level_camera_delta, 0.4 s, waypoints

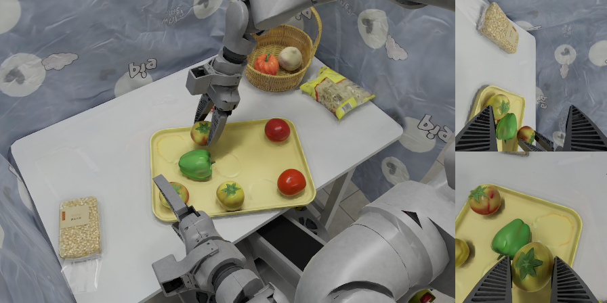R -59 820 684, -31 94 -16, -46 0 89, 70. L -120 721 410, -50 38 78, -21 -93 31, 119. Camera 906, 0 80 60, 100 0 0

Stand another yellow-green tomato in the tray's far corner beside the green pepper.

R439486509500553500495
